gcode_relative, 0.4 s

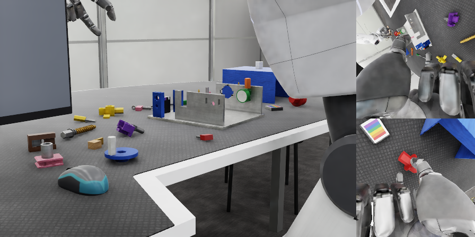R 270 -381 65, 52 21 -83, 85 -18 50, 37, tips -54 -73 197, -51 -119 197, -28 -79 94, -8 -80 88, 11 -86 81. L 413 305 265, -43 -50 -75, 87 0 -50, 52, tips -55 69 193, -54 132 194, -26 85 90, -5 87 85, 13 92 75. Camera -397 926 251, 67 -72 -20, -73 -68 0

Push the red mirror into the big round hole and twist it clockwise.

T1 G91 G1 X7.2 Y2.4 Z-12.7 A0.0 B0.0 C0.0 S39.4
T2 G91 G1 X0.0 Y0.0 Z0.0 A0.0 B0.0 C0.0 S54.6
